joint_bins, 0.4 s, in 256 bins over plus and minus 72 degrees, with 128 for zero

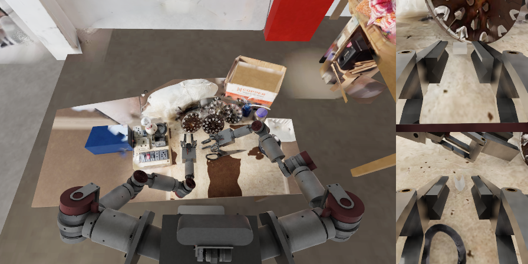R joints 152 -82 -116 -23 83 75 -88, 441 -6 28, -8 78 -62, 100 8 -3, 28. L joints 43 104 21 -48 7 83 -126, 509 92 16, 92 5 -38, 6 -100 0, 28. Camera -2 38 1191, 42 0 -91, 0 -100 1

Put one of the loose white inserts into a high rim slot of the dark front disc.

129 126 135 133 121 130 124 82 125 128 132 127 123 128 126 84
